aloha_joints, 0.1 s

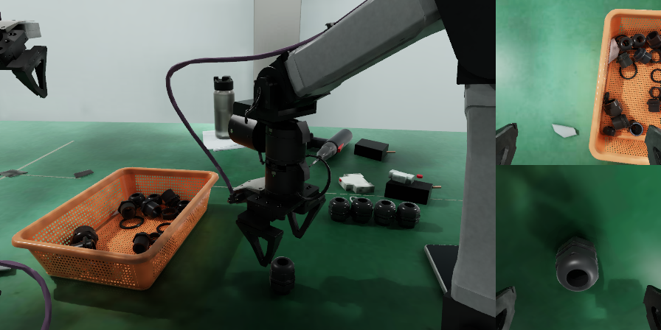R joints 46 98 68 -60 0 -12, 207 -95 85, 0 0 -100, 85 -53 0, 90. L joints 13 75 91 -78 5 12, 277 358 305, 48 2 -88, 1 -100 -2, 90. Camera -269 -96 401, 93 11 -36, 12 -99 0
[0.232, 1.304, 1.589, -1.369, 0.092, 0.202, 1.00, 0.807, 1.709, 1.182, -1.043, 0.001, -0.203, 1.00]

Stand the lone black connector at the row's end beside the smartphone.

[0.232, 1.304, 1.589, -1.369, 0.092, 0.202, 1.00, 0.807, 1.711, 1.188, -1.058, 0.001, -0.200, 1.00]
